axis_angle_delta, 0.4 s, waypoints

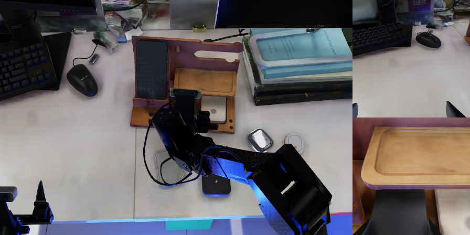R 468 -54 35, 86 -9 -51, -10 -100 0, 54. L 239 305 123, 97 1 -25, -1 -100 -5, 88. Camera -14 -13 854, 49 -2 -87, -3 -100 1

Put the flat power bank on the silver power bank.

right position: 0.0 -0.1 1.5; rotation: -0.02 -0.69 -0.72 0.7; gripper: 3.3
left position: 0.0 0.0 0.0
